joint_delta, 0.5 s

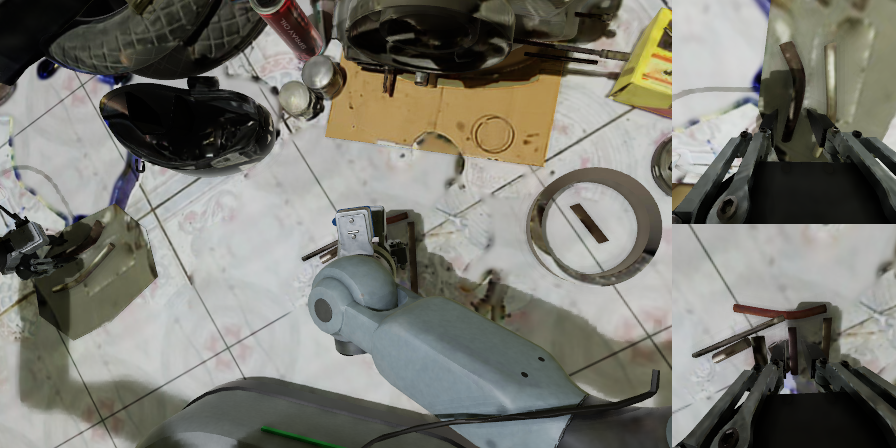R joints -32 65 -59 86 100 -22 57, 307 -26 15, 18 5 -98, 24 -97 0, 23. L joints 42 -15 54 -63 -40 3 27, 204 590 24, 7 -9 -99, -73 -68 1, 41. Camera 334 -150 864, 0 24 -97, 14 -96 -24

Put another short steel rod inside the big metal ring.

R515499481502513508500477 L485580490405499526512501
